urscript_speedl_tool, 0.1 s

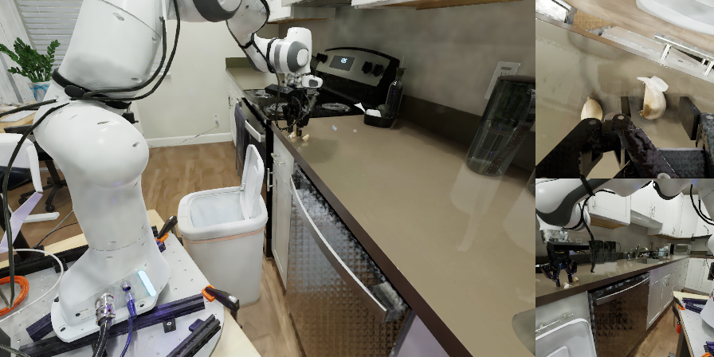R 105 334 965, 0 100 -1, -55 1 84, 48. Camera 352, 0 49 87, 100 0 0

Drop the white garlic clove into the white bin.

speedl(in_tool([-0.002, -0.002, 0.004, 0.00, 0.00, 0.00]), a=5)
rq_move(114)
